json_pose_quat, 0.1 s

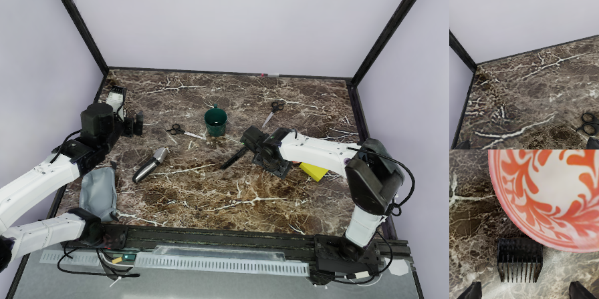R 267 -171 51, 27 -19 -94, -50 -87 3, 73. L 351 321 219, 91 2 -42, -7 -98 -21, 91. Camera -121 -11 866, 48 1 -88, 5 -100 1
{"right": {"position": [0.267, -0.171, 0.051], "rotation": [0.060, 0.953, -0.252, 0.158], "gripper": 0.073}, "left": {"position": [0.351, 0.321, 0.219], "rotation": [0.068, -0.839, 0.087, -0.533], "gripper": 0.091}}

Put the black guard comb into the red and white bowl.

{"right": {"position": [0.278, -0.173, 0.043], "rotation": [0.051, 0.951, -0.259, 0.164], "gripper": 0.072}}
